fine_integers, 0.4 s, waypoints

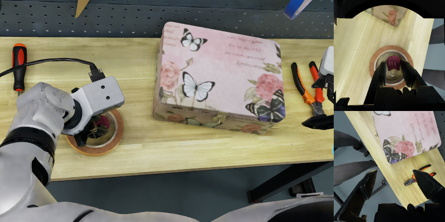R 268 -201 144, 18 39 -90, 89 -45 -1, 80. L 270 160 30, 20 -53 -83, -93 -38 2, 30. Camera -5 202 698, 40 -22 -89, -7 -97 21
26773,-20058,14422,-24270,-14919,-5357,7978,27037,15951,3001,22545,-15096,6754,3043

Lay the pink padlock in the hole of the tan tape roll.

26772,-20059,14421,-24263,-14925,-5347,7979,27096,16031,1709,22474,-15186,6717,0
